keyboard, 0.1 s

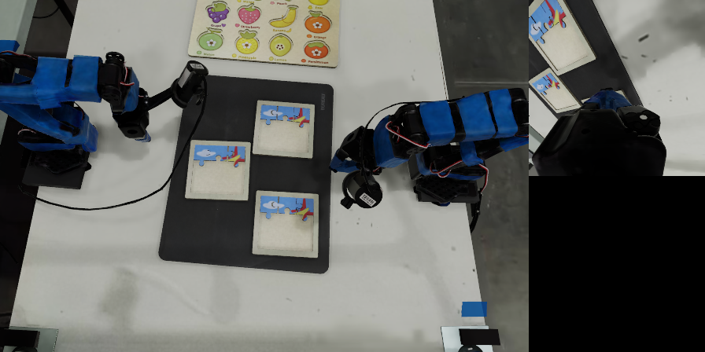R 140 609 229, -41 91 -2, 79 34 -51, 1. L -192 609 300, 0 100 0, 8 0 -100, 61. Camera 681, 2 94 33, 100 -2 0

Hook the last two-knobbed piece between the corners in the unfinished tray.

esc
